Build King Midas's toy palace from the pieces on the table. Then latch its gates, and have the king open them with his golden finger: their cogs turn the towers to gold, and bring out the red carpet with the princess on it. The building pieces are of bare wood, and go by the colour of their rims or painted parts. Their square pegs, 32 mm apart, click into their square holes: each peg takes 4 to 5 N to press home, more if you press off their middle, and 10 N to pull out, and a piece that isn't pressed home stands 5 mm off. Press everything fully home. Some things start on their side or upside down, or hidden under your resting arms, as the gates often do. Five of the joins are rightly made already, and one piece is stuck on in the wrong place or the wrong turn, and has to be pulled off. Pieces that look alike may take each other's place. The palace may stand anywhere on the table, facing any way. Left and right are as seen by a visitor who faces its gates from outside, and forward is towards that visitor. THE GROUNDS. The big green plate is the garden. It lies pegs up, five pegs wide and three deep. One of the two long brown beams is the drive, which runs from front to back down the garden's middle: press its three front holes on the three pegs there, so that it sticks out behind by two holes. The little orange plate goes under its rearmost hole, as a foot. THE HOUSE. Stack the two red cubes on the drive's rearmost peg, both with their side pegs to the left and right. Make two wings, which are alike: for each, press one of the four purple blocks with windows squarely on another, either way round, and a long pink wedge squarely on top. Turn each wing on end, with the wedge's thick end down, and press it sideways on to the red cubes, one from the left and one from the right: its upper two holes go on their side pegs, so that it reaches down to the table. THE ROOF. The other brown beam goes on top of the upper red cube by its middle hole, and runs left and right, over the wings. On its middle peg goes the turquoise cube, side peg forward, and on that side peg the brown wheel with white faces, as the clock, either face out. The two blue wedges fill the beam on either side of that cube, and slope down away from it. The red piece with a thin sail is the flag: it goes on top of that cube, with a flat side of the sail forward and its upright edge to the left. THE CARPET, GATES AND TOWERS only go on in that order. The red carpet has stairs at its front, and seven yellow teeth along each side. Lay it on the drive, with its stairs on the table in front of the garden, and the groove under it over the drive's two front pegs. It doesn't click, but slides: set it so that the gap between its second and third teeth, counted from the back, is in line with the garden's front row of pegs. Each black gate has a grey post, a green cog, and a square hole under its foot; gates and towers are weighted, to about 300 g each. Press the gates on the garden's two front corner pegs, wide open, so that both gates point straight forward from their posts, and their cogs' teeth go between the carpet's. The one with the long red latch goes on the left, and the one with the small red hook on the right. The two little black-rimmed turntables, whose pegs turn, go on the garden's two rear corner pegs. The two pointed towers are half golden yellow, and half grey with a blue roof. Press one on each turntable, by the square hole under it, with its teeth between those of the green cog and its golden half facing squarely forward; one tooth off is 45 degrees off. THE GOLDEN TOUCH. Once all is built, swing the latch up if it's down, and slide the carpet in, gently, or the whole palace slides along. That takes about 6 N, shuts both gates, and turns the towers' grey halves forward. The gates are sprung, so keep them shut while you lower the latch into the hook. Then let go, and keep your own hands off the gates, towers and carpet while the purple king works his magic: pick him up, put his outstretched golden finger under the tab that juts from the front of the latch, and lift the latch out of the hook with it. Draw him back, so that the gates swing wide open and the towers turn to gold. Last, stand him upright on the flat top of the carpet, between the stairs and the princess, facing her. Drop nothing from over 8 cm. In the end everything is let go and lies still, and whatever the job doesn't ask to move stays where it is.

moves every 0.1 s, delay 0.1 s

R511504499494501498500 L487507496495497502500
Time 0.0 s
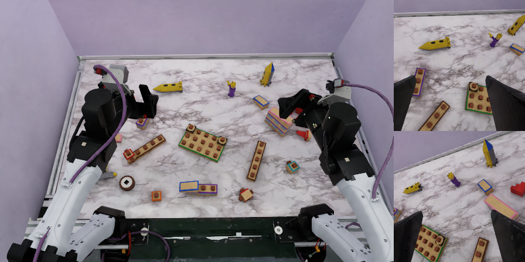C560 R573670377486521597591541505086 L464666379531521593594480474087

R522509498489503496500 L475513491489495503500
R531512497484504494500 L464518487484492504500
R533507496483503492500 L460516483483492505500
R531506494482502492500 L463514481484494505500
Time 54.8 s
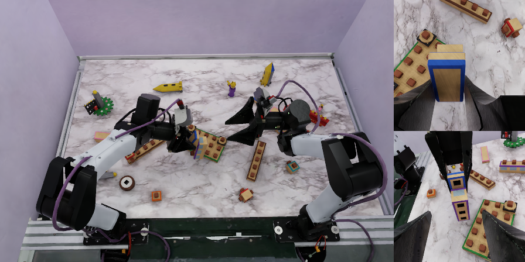C560 R526691363400496496495521598064 L503707359592538507511490401031

R487496497515498504500 L507476502510505492490
R490496501512500504500 L507477502510505492490
R490496502511500504500 L507477502510505492490
R490494501512500504500 L507477502510505492490
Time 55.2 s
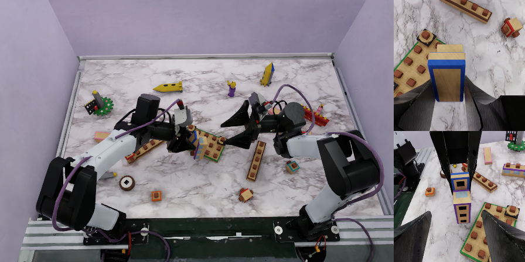C560 R523693362400495493492516598064 L503707359592538507511490401031

R489492500512500504500 L507477502510505492490
R490493500512500504500 L507477502510505492490
R493492501511501503500 L507478502509505493490
R495491502510501503500 L505483502507504494490
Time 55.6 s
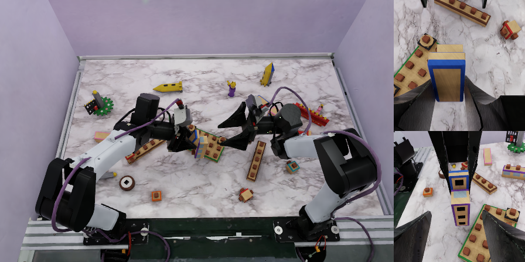C560 R520695361400495492492513599064 L504704359593535506509492401031

R496490502509501503500 L503490503505502496490
R496489501507500503500 L502493503503501498490
R496489500507500503500 L502495503503500499490
R497489500507499503500 L502496503
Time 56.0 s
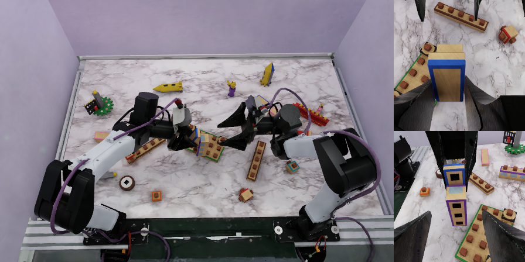C560 R520695362400495493493510599064 L504702359595532505507495400031

R497489500507499503500 L502496503
R497489500507499503500 L502496503
R497489500507499503500 L502496503
R497489500507499503500 L501496503
R497490500506499503500 L501496503
R497491500505500502500 L501497502
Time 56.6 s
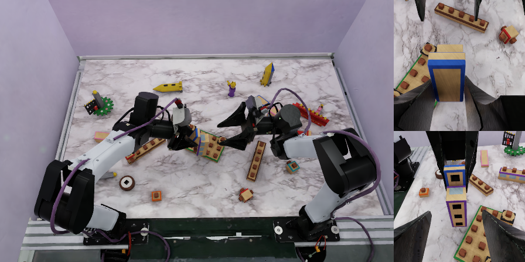C560 R520694362400494493493508599064 L504702359595532505507496400031

R498493501503500501500 L501497502
R499494501 L501497502
R499494502 L501497502
R499494502 L501497502
R499494502 L501497502
R499494502 L501497502
R499494501 L501497502
R499494502 L501497502
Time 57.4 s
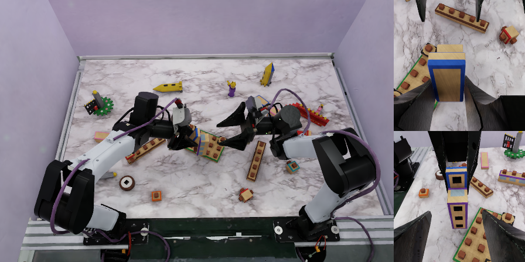C560 R519694361400494492492507599064 L504701359595532505507496400031

R499494502 L501497502
R499494502 L501497502
R499493502503500501500 L501497502
R499493502503500501500 L501497502
R499493502503500501500 L501498501
R499493502503500501500 L501498501
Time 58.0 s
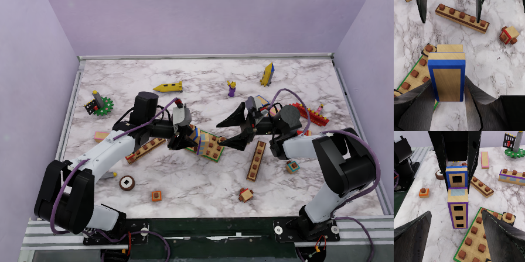C560 R519694361400494492492507599064 L505701360595532505507497400031

R499493502503500501500
R500494501 L501497500501500499490
R500495501 L502490500502500496490
R500497500 L502487499502500495490
